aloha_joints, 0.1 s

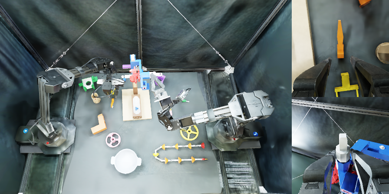R joints 4 4 23 -116 88 -154, 156 -53 386, 87 31 37, 38 3 -92, 24. L joints 49 29 2 -19 84 146, 231 171 37, -51 3 -86, 4 100 0, 34. Camera -251 -6 1043, 43 -2 -90, -2 -100 2
[0.847, 0.512, 0.034, -0.331, 1.464, 2.548, 0.55, 0.078, 0.076, 0.410, -2.016, 1.542, -2.692, 0.39]

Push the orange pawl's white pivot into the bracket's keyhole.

[0.842, 0.516, 0.059, -0.338, 1.436, 2.553, 0.56, 0.078, 0.076, 0.410, -2.016, 1.542, -2.692, 0.30]
